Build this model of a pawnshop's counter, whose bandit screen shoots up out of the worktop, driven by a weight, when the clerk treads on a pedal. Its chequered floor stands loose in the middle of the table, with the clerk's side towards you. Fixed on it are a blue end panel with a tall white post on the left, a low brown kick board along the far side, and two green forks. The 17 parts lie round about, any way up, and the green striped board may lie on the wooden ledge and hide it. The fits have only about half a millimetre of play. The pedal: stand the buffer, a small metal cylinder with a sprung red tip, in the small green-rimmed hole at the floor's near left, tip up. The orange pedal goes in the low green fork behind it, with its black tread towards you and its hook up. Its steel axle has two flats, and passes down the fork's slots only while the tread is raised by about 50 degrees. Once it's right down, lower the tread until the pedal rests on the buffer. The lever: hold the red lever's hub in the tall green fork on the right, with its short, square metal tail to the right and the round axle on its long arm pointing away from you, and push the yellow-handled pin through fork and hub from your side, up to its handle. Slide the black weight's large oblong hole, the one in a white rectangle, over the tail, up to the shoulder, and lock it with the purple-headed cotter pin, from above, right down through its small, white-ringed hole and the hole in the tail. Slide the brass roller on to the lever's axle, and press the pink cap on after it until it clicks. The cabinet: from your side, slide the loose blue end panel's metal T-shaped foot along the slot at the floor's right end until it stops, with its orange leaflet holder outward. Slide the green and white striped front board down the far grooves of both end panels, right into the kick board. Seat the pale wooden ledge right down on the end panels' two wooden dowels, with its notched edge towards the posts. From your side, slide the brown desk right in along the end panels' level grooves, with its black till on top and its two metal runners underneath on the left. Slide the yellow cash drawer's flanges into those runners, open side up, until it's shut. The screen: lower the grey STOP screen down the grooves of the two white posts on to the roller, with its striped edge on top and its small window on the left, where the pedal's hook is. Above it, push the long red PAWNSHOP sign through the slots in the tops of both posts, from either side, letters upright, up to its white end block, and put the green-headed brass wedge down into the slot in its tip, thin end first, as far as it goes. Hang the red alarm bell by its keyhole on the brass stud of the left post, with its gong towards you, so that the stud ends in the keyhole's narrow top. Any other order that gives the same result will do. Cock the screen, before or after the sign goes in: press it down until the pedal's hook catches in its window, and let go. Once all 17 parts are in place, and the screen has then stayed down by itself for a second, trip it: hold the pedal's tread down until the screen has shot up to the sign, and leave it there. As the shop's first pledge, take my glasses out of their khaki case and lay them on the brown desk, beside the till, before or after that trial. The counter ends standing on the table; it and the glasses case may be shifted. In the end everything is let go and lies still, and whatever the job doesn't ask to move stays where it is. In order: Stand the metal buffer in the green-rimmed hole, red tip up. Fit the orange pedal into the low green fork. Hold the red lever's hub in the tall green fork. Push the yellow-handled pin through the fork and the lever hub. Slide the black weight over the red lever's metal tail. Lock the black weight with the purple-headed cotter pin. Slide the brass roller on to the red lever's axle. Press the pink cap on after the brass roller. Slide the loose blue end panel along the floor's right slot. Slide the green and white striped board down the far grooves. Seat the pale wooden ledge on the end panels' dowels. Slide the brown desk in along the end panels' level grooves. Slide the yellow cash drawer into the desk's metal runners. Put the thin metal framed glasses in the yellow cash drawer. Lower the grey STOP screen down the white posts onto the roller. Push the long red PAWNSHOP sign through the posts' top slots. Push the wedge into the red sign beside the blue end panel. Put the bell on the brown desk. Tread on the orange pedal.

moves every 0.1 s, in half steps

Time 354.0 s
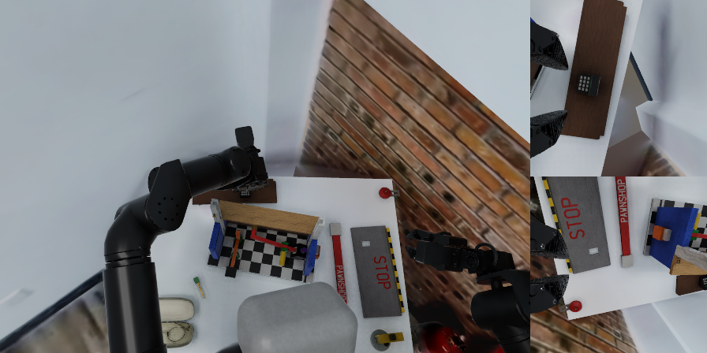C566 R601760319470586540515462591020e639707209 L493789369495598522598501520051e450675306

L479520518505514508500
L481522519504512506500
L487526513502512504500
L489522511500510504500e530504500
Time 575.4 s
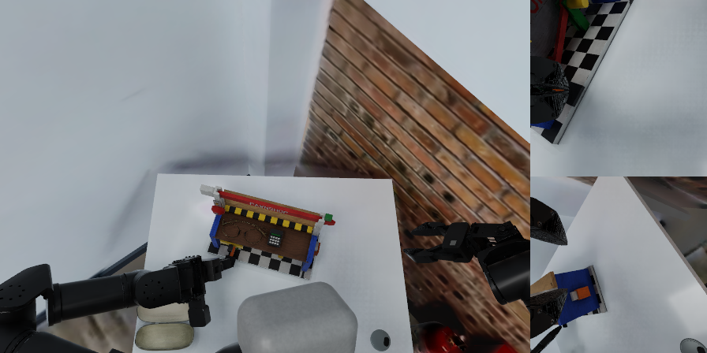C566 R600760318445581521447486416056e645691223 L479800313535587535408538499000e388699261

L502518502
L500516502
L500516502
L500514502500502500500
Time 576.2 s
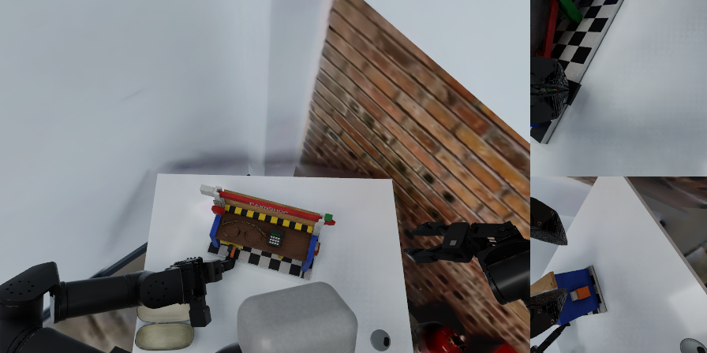C566 R600760318445581521447486416056e645691223 L479805313536587535408538500000e389701262

L500504502
hold
hold
hold
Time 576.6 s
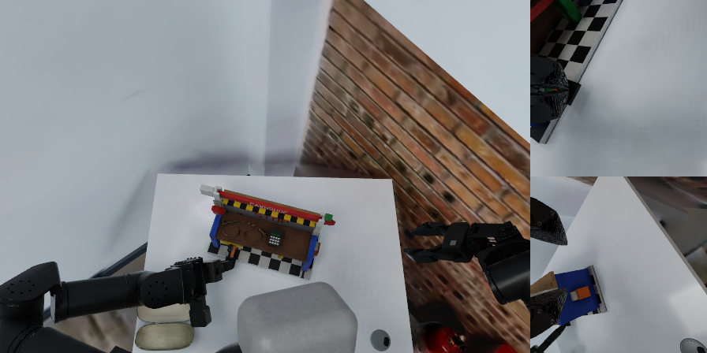C566 R600760318445581521447486416056e645691223 L479806313536587535408538500000e389701263

hold
hold
hold
hold
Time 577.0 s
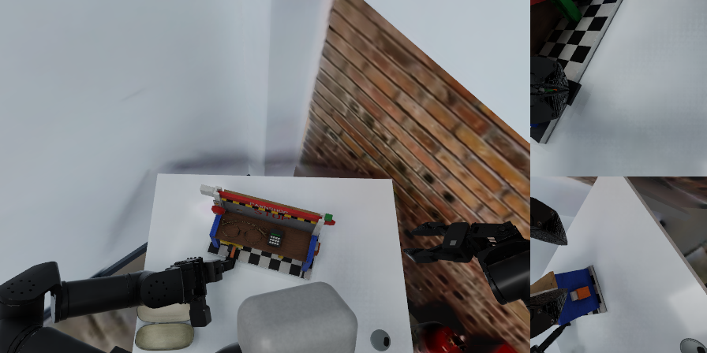C566 R600760318445581521447486416056e645691223 L479806313536587535408538500000e390701263

hold
L500492500
L500482500
L498466498
L498454498
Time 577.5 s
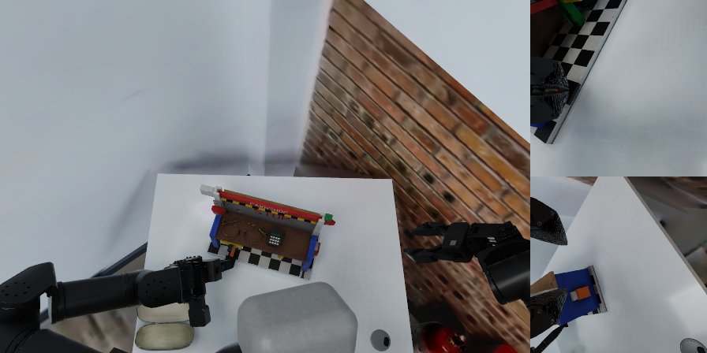C566 R600760318445581521447486416056e645691223 L479802313536587534407538500000e388699260

L489442489
L480436477
L465436462502498500540
L456438453502498500540
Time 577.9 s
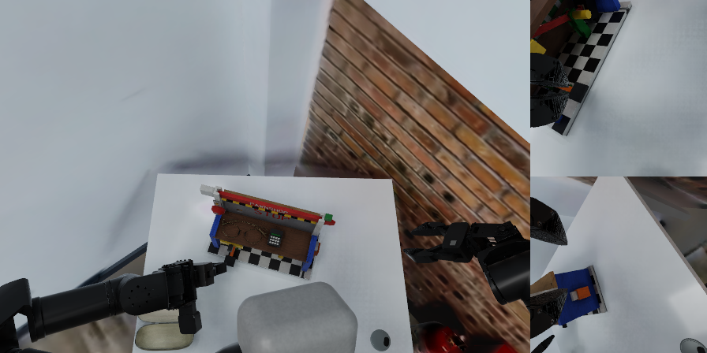C566 R600760318445581521447486416056e645691223 L474790307536587534407538500015e383694249

L459448457500500500533
L465456466502500500514
L481474485
L494490496
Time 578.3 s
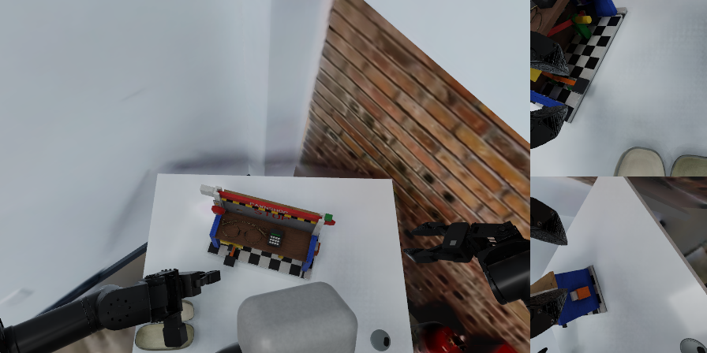C566 R600760318445581521447486416056e645691223 L469784301536587535407538500038e381690236

L500496502
hold
hold
hold
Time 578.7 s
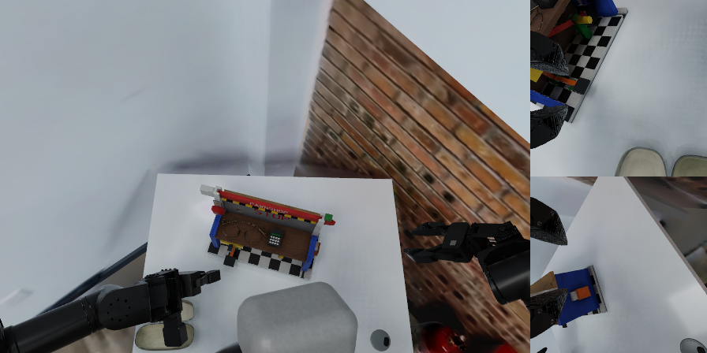C566 R600760318445581521447486416056e645691223 L468783302536587535407538501038e381690236

hold
hold
hold
hold
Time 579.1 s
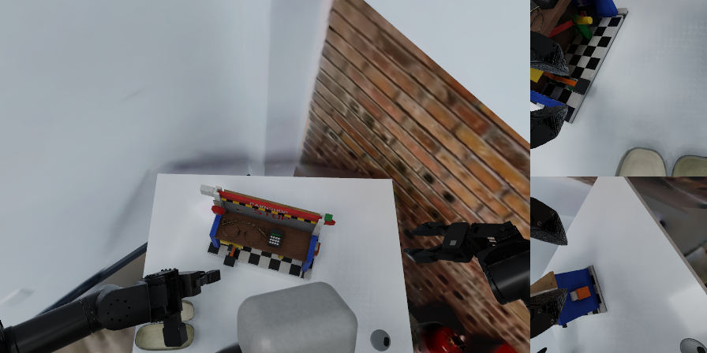C566 R600760318445581521447486416056e645691223 L469783301536587535407538501038e381690236

hold
hold
hold
hold
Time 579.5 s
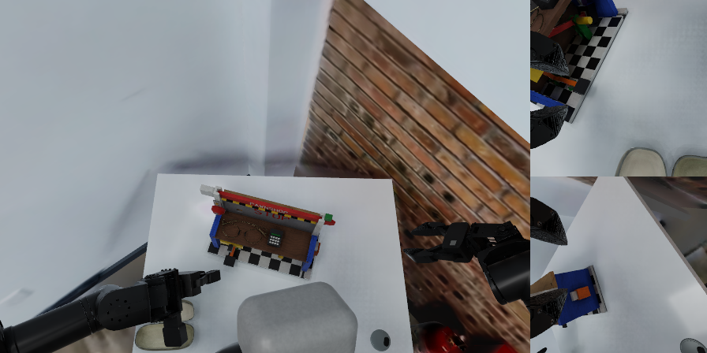C566 R600760318445581521447486416056e645691223 L469783301536587535407538501038e381690236

done
